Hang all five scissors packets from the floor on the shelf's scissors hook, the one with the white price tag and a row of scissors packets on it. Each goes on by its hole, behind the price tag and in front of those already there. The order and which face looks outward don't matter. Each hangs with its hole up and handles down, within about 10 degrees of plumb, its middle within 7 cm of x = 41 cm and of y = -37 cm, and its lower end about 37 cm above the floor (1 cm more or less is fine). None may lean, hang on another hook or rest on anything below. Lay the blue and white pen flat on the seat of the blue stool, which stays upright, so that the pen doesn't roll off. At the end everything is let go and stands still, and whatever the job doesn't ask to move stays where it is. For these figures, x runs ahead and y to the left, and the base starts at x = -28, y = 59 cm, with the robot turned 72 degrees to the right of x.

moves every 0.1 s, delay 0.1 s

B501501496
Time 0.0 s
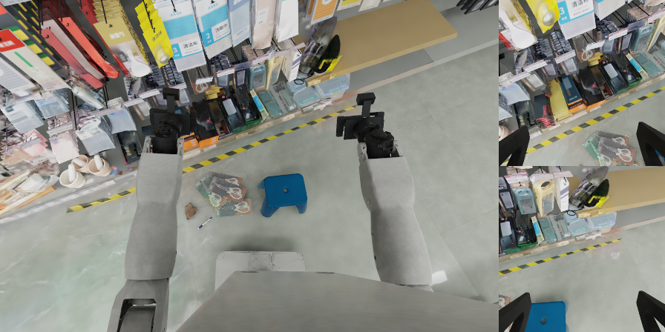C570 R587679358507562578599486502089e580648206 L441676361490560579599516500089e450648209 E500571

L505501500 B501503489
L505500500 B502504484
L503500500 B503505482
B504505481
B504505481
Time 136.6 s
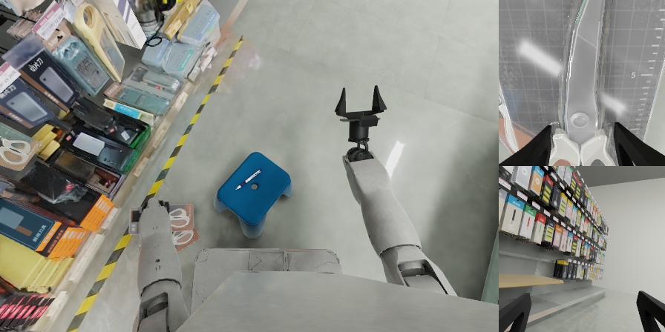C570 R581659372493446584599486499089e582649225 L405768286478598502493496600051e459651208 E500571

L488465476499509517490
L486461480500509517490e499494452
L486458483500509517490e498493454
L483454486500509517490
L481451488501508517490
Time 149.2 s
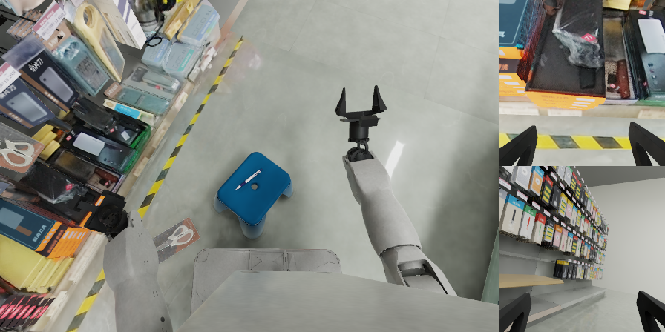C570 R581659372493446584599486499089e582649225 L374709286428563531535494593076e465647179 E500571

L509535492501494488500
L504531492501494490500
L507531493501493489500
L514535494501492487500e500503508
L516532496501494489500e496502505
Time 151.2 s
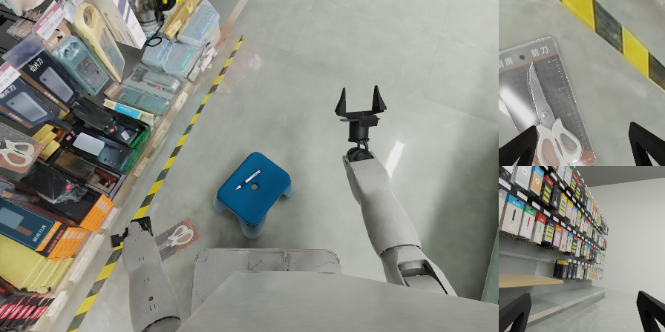C570 R581659372493446584599486499089e582649225 L394759270475596509472484595076e466650193 E500571

L514516493499493493500
L510516488498491493500
L509517488498490493500
L509511496499495495500e492501498
L509508500500496496500e489501496
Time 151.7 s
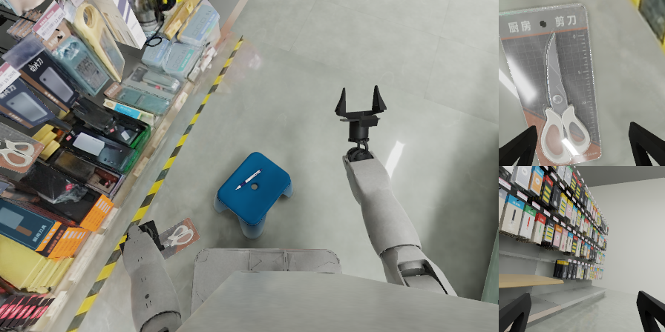C570 R581659372493446584599486499089e582649225 L400767267486599505457489590076e465650196 E500571

L508508496500496496500
L500508490499494497500
L502508491499495497500
L506507495499497497500e491501496
L507507498499497497500e488501495
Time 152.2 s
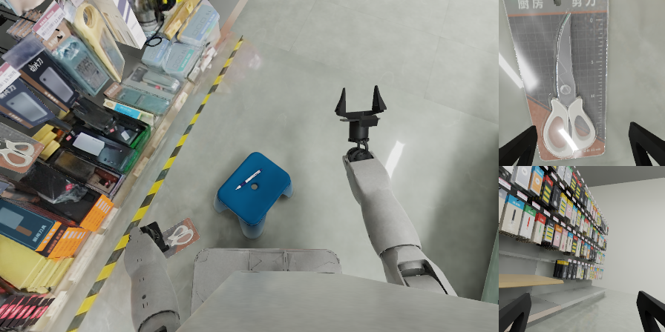C570 R581659372493446584599486499089e582649225 L404770266492600505450492586076e463651196 E500571

L504506496499497497500
L497505492499496498500
L499504493
L501502497e495500496
L502502498e495500495
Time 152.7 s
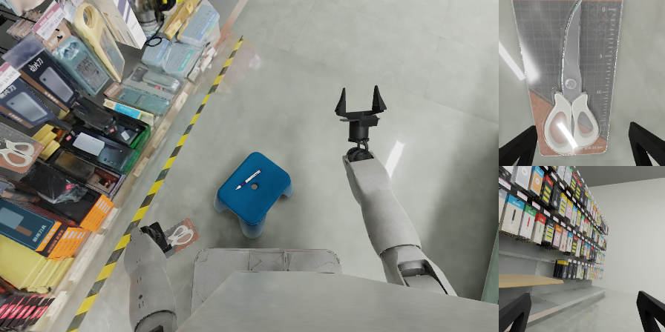C570 R581659372493446584599486499089e582649225 L406772266496600504446494584076e460651196 E500571

L499502497
L498502495
L500502496
L501501499
hold
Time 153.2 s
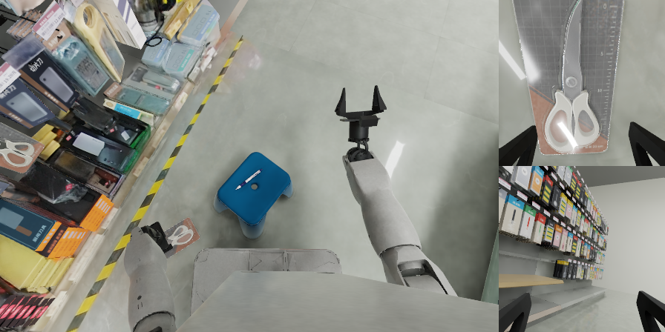C570 R581659372493446584599486499089e582649225 L406772265496600504446495584076e459651195 E500571

hold
hold
L502501501
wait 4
L501506499
L501510499
L502520499498501499500
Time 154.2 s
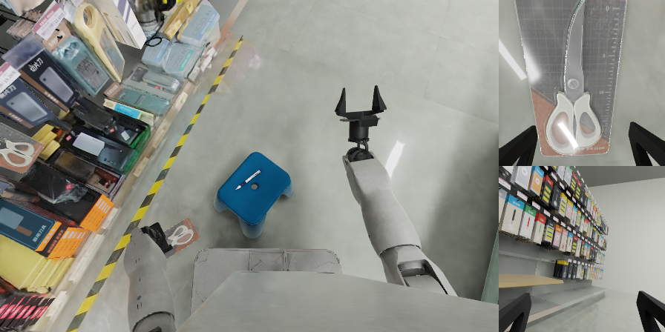C570 R581659372493446584599486499089e582649225 L406773264496600503446495584076e458651196 E500571

L502525501498501498500e483503518
L500524506e482503521
L497519505499500499500
L497516503
L498510504
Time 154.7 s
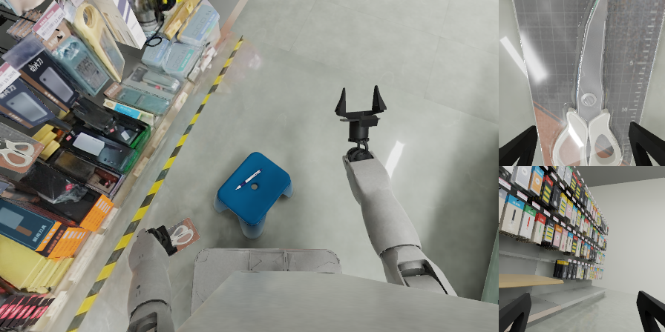C570 R581659372493446584599486499089e582649225 L409784262499600500447500585076e454651202 E500571

L499508505
L499509503
L499509503
L499507504500501499500
L499506505
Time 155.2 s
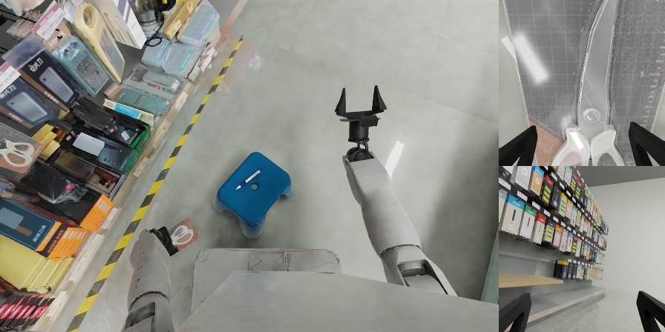C570 R581659372493446584599486499089e582649225 L409789262500600499446501584076e451651207 E500571

L498507505
L498507506
L499504505
L499501505
L501501502
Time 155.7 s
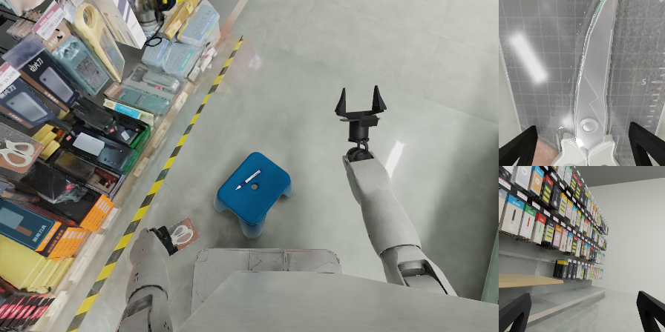C570 R581659372493446584599486499089e582649225 L407791263500600499446501584076e449651211 E500571

L501501502
L500501502
hold
hold
L501501501
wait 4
L500501503500500500495
L500501506500500500495
L500501505500500500462
L501501502500500501466
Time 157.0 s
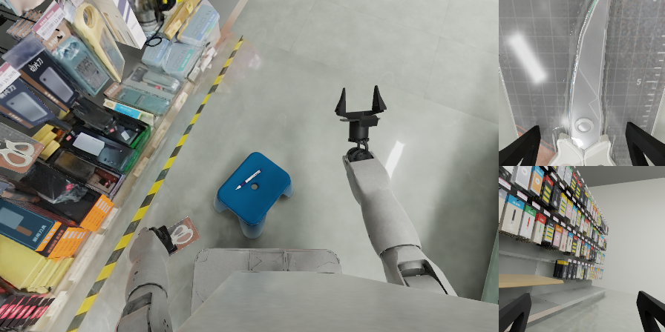C570 R581659372493446584599486499089e582649225 L407791264500600499446500584064e449651212 E500571

L500501499499500501479
L499501498499500500486
L498500499499500500486
L499501498500500500486
L500497499
L500492499
L499485500
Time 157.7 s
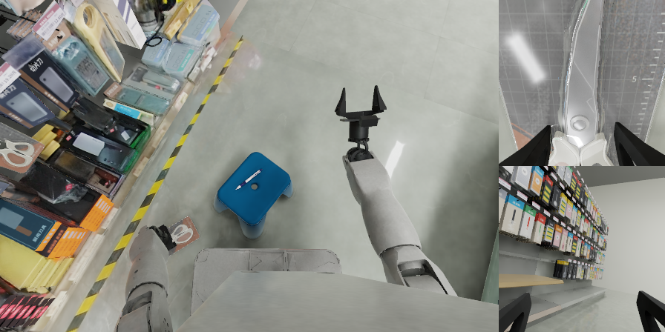C570 R581659372493446584599486499089e582649225 L407790266500600500447500585052e449651211 E500571

L501482497
L501479496
L501478496
L500486497
L499495498
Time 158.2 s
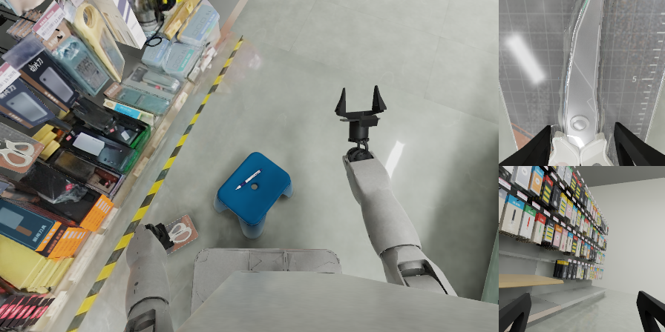C570 R581659372493446584599486499089e582649225 L407780266499600500448500585052e453651203 E500571

L500501498
hold
hold
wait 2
L500498499499501501490
L500496498499502503490
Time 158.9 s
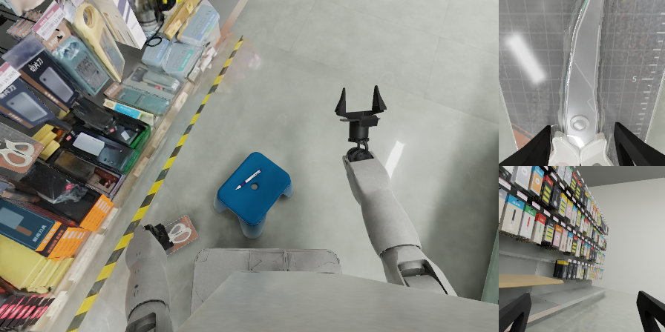C570 R581659372493446584599486499089e582649225 L407780265499600500448500585052e454651200 E500571

L498489497500506506490
L500486493500509508490
L500481490499512510490
L499477488498513512490e496494462
L496473492499514513490e492493461
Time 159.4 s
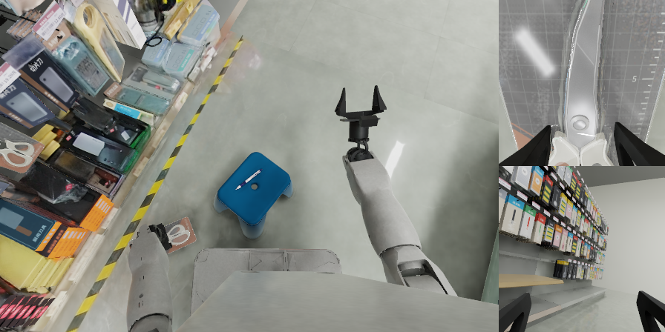C570 R581659372493446584599486499089e582649225 L407772264487599500459494591052e455650191 E500571

L494472493499514512490
L484468495499513514490
L484465498499513515490
L487463501499513515490
L490463503499513514490
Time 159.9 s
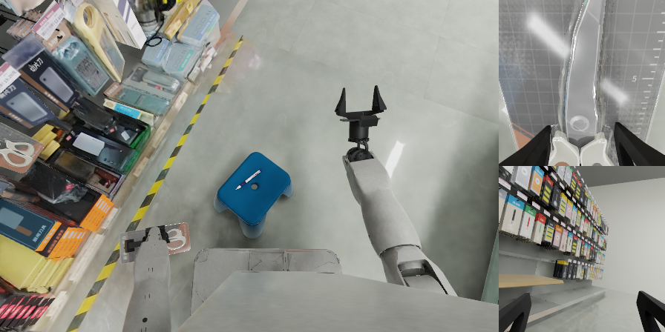C570 R581659372493446584599486499089e582649225 L405757263465594504483490598052e453646176 E500571

L488460505500513514490
L484458506500513515490e500493480
L483455508500512516490e506494483
L485454509500511515490
L491454512500511513490
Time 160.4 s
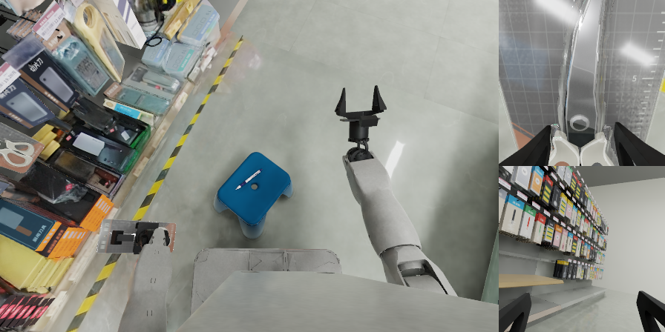C570 R581659372493446584599486499089e582649225 L397736267443581513507489599052e451642166 E500571

L489452513500512514490e509495488
L480448514500511516490e516497491
L479446514501508516490
L492451517501510513490
L488449516501510514490e511498494
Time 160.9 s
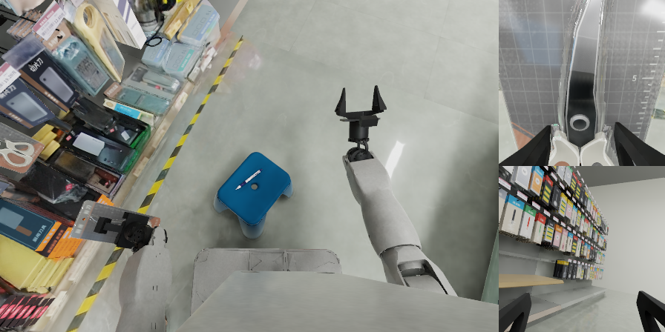C570 R581659372493446584599486499089e582649225 L392711274429566524526493596052e453640161 E500571

L476445514501508516490e518501498
L477445514502506515490
L487455522502506510490
L482459527502506510490e509508514
L470465527502503510490e515513525
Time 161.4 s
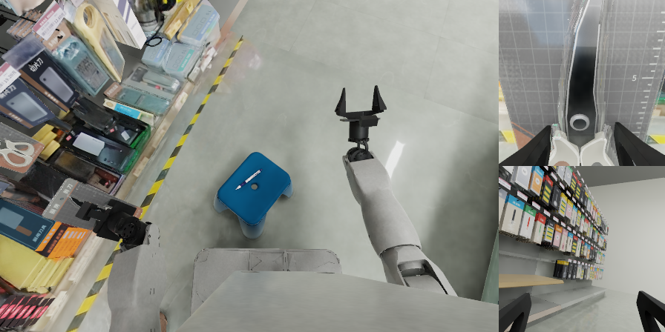C570 R581659372493446584599486499089e582649225 L383688282420549535539499592052e454639160 E500571

L473474528504500507490
L487486532503502503490
L482487530501502504490e503513531
L473485529501501505490e505514535
L472483529503499505490
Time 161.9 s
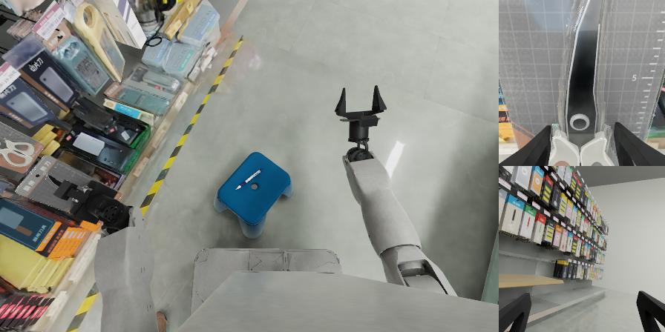C570 R581659372493446584599486499089e582649225 L370677293416539537541501591052e455644172 E500571

L478489531503501503490
L476490529502501503490
L471488524501500504490e494509532
L467487522501500504490e496508533
L469490523502501504490
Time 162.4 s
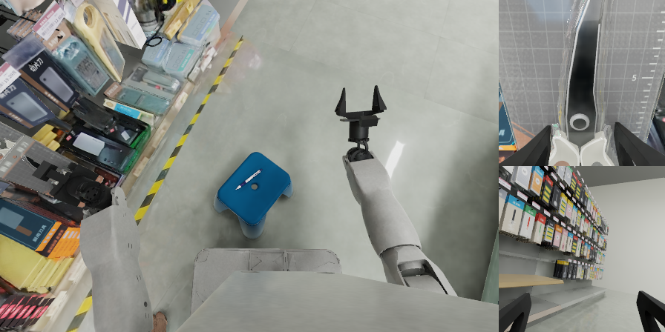C570 R581659372493446584599486499089e582649225 L357672304413533538540501592052e451649186 E500571

L475495520
L472495518501501503490
L465491517502500503490e486503527
L467491516502500503490e489503527
L477485514
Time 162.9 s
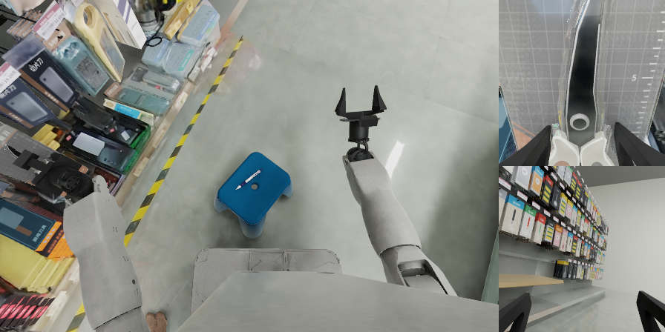C570 R581659372493446584599486499089e582649225 L343671312413530539541500591052e446650197 E500571

L484480514
L487474511
L489470509
L489477507
L491488506e498501510
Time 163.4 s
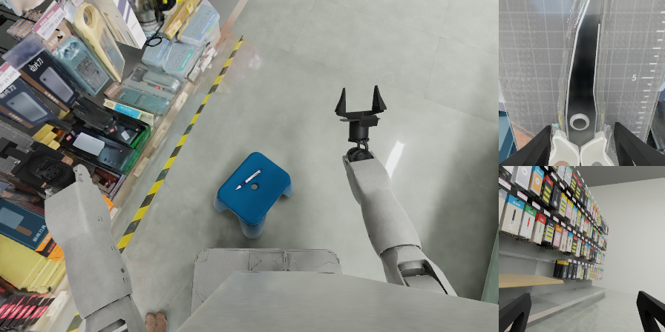C570 R581659372493446584599486499089e582649225 L336663316413529539541500591051e442650203 E500571

L493496505e500501510
L494499504
L494501506
L494502505
L495500505
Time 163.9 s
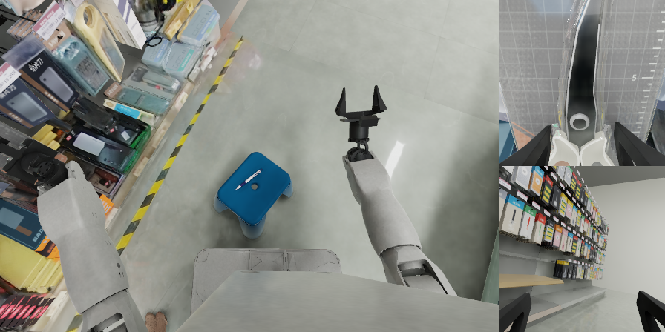C570 R581659372493446584599486499089e582649225 L333662317413530539541500591051e441650206 E500571

L496497504
L497495503
L498496502
L498496502
L498496502
L498497502
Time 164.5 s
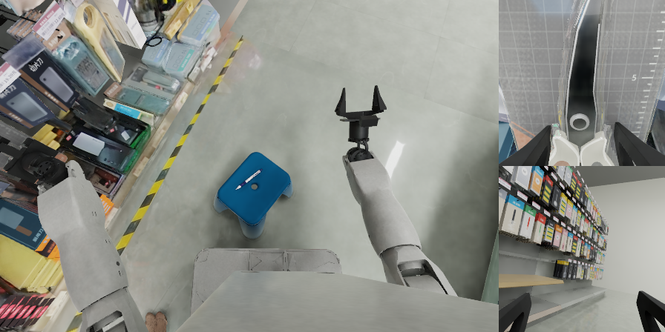C570 R581659372493446584599486499089e582649225 L332663318413529539541500591051e440650206 E500571

L499498501
hold
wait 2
L498502501
L495504501
L494504501
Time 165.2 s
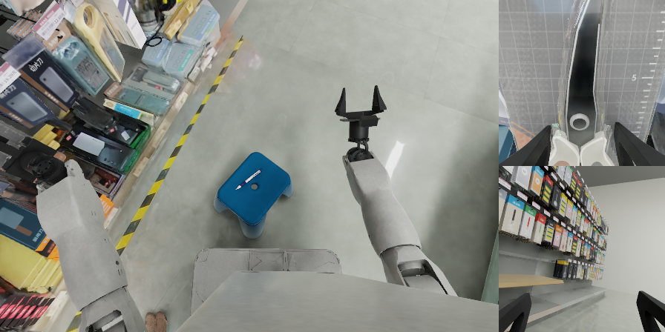C570 R581659372493446584599486499089e582649225 L332662319413529540541500591051e440650207 E500571

L494504502
L495503503
L495503503
L495503503
L494504502
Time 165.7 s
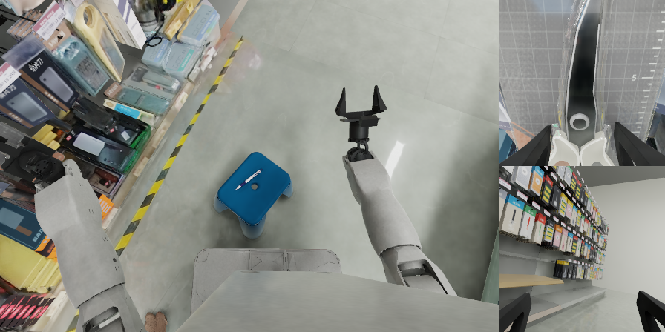C570 R581659372493446584599486499089e582649225 L329664319413529540541500591051e438650208 E500571

L494505502
L494505503
L496504502
L498502502
hold
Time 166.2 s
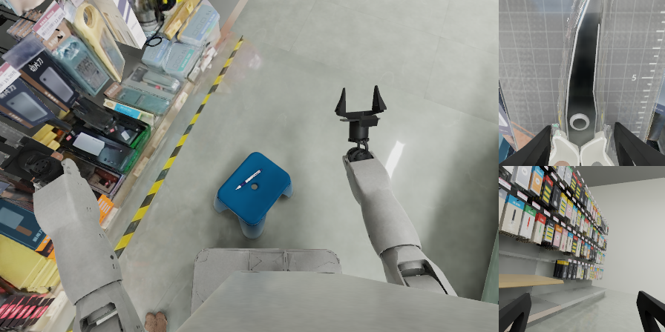C570 R581659372493446584599486499089e582649225 L327665320413528539541500591051e437649210 E500571

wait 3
L495502502501500503490
L491503504503500506490
L493502503501500505490
L494503503501500504490
L494502503502500505490
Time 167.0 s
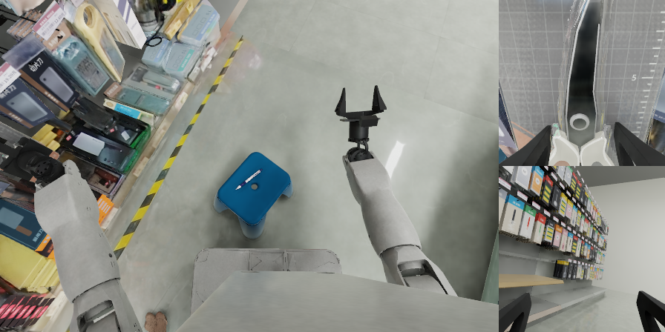C570 R581659372493446584599486499089e582649225 L324666321411522540541500591051e435649211 E500571

L493502503502500505490
L494503503501500505490
L494502503501500505490
L493502504502500505490
L495502503501500503490
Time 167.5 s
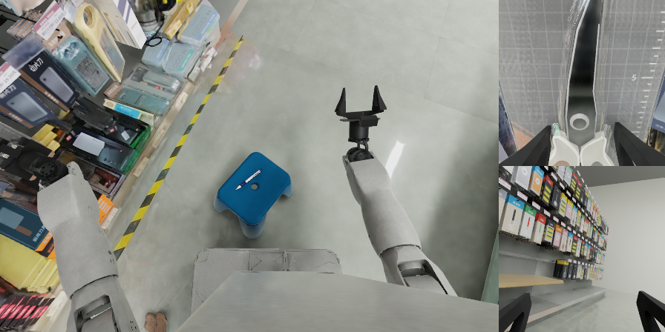C570 R581659372493446584599486499089e582649225 L320667323409512541541500591051e433649212 E500571

L498502501
hold
hold
hold
L500501500500500500517
L500501500500500500517
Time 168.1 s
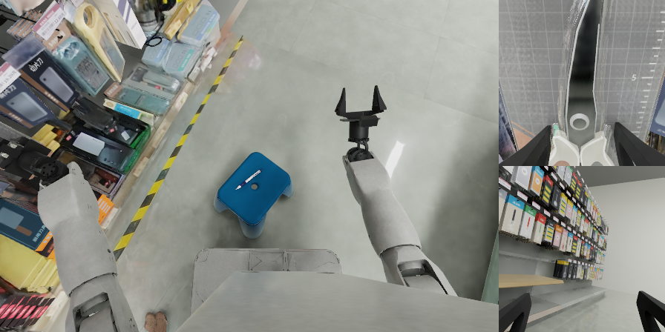C570 R581659372493446584599486499089e582649225 L320667323409511541541500591052e432648213 E500571

L500501500500500500514
L500502500
L500503500
L501503500
L500503500
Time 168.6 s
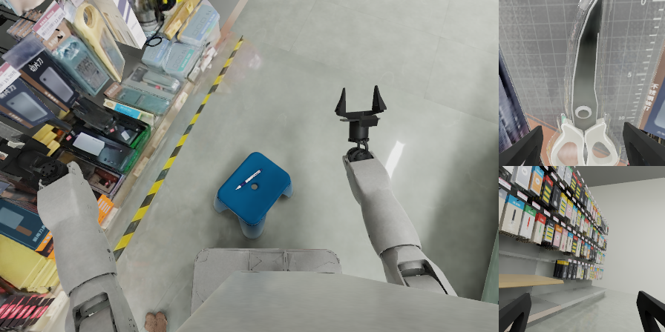C570 R581659372493446584599486499089e582649225 L320666323409511541541500591066e432648213 E500571

L503502498
L506502497
L512503494
L517504492
L525508486
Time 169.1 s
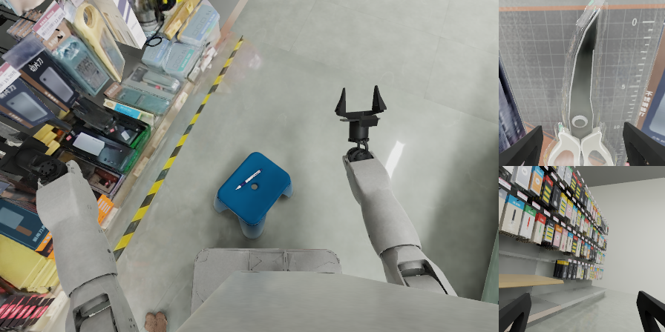C570 R581659372493446584599486499089e582649225 L321663323409509541541499591066e433649212 E500571

L531509485
L535506483499500500507
L536503482499500500507
L537501481499500499510
L537501481499500499506
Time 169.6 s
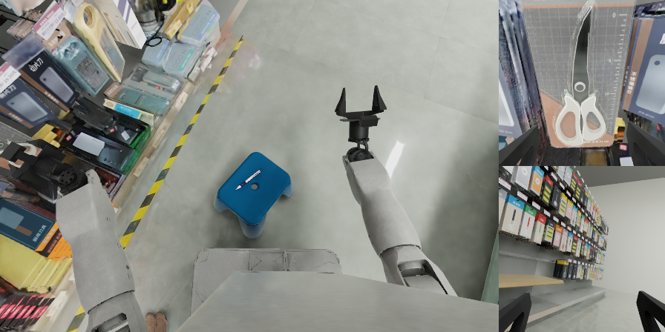C570 R581659372493446584599486499089e582649225 L336663317409509541541499591074e443650203 E500571

L524502487
L522503488499500499507
L522502488499500500507
L522498488
L514503490
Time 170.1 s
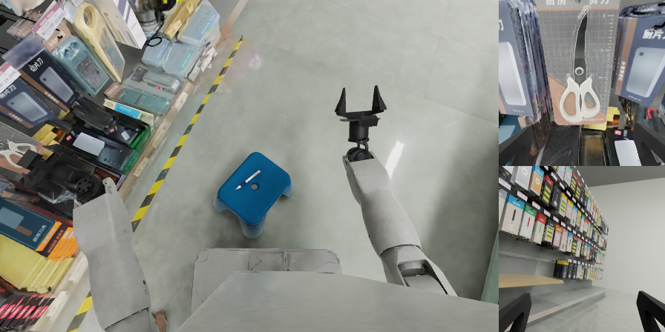C570 R581659372493446584599486499089e582649225 L348662312409509541541499591083e451650195 E500571

L512504492499500499507
L512502493499500499507
L512500493
L511503493
L509504494
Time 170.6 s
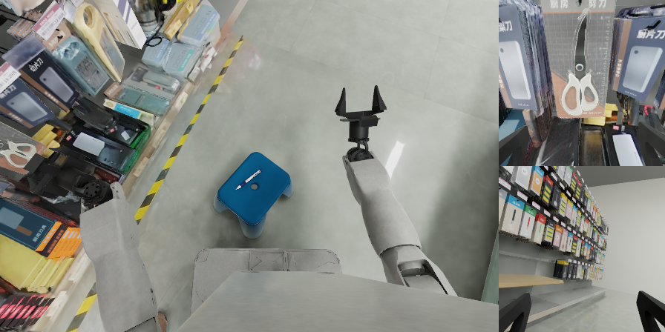C570 R581659372493446584599486499089e582649225 L354661309410510542542499591089e455650191 E500571

L507503494
L508502495
L509502495
L507503495
L504504496
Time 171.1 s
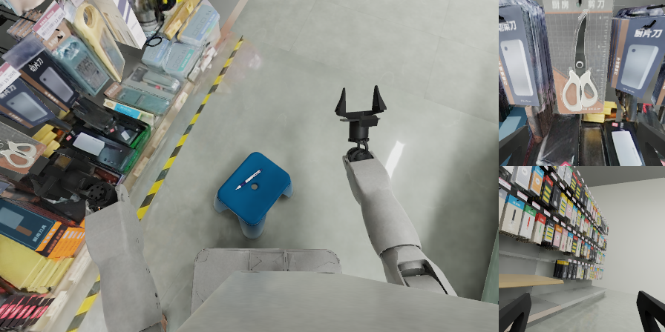C570 R581659372493446584599486499089e582649225 L357661307409510541542499591089e457650189 E500571

L501504497
L500503498
L500503498
L500503498
L500503498
L501502499
hold
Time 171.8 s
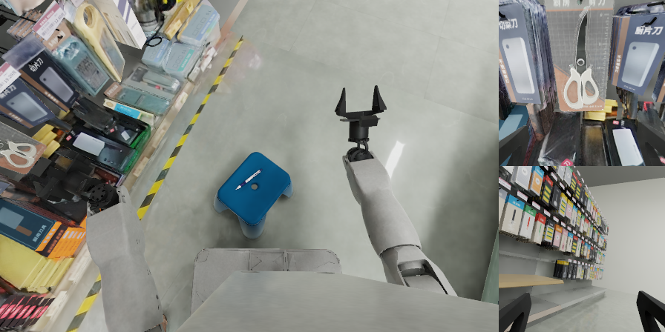C570 R581659372493446584599486499089e582649225 L358661307409510541541500591089e458649188 E500571

hold
hold
hold
hold
hold
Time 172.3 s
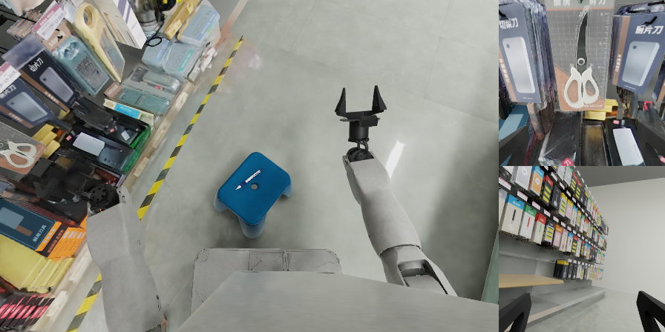C570 R581659372493446584599486499089e582649225 L358662306409510541541500591089e458649188 E500571

hold
hold
hold
hold
hold
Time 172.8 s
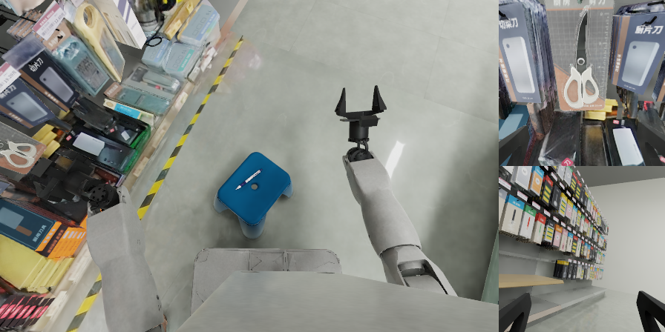C570 R581659372493446584599486499089e582649225 L358662306409510541541500591089e458649188 E500571

done
